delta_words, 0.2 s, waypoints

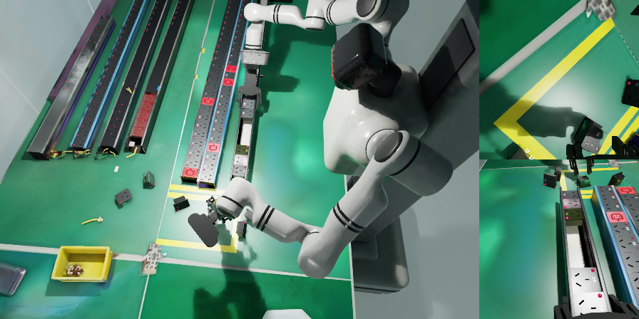R 32 944 809, -7 82 -57, -99 0 12, 61. L -80 965 379, -21 93 29, -62 -35 70, 49. Camera 1014, 0 86 51, 100 0 0

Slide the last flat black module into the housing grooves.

R right 0 tipaway 0 close 40 L right 1 away 1 tipaway 5 ccw 22 tipright 7 open 1
